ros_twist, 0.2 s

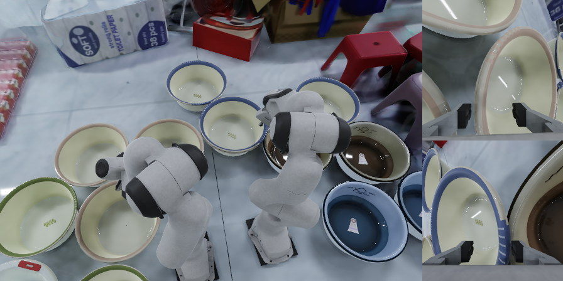R 435 -320 167, 31 41 -86, -50 -70 -51, 53. L 368 318 164, 32 -37 -87, 56 -67 49, 54. Camera -264 163 1293, 52 -15 -84, -27 -96 0

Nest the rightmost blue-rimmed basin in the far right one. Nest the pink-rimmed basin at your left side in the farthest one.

right_twist: {linear: {x: 0.000, y: 0.000, z: 0.000}, angular: {x: 0.00, y: 0.00, z: 0.00}}
right_gripper: {position: 0.053}
left_twist: {linear: {x: -0.003, y: 0.003, z: 0.004}, angular: {x: -0.01, y: 0.00, z: 0.01}}
left_gripper: {position: 0.053}
